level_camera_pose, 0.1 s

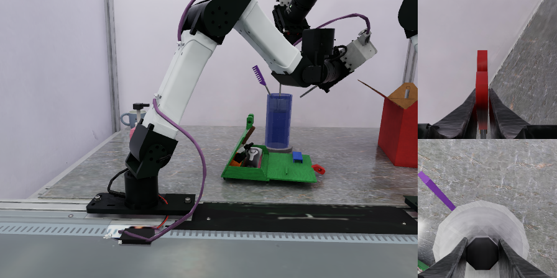R 217 -15 969, -25 62 75, 95 -1 33, 22. L 348 65 920, 62 -2 78, 51 77 -39, 7. Camera 300, 0 26 96, 100 0 0
R554496492475562575595499533022 L587516480562498578551577461007

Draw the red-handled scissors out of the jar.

R554496492475562575595499533000 L590525482569512571526588460000
